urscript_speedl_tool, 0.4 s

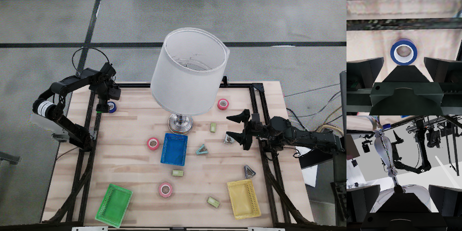R 233 851 349, -98 -3 19, -18 -28 -94, 79. L -355 994 539, -1 100 -1, 2 1 100, 79. Camera 1052, -1 91 42, 100 1 0

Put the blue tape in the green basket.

speedl(in_tool([0.000, 0.000, 0.000, 0.00, 0.00, 0.00]), a=5) # right
rq_move(0) # right
speedl(in_tool([0.002, 0.000, 0.028, 0.00, 0.00, 0.00]), a=5) # left
rq_move(0) # left
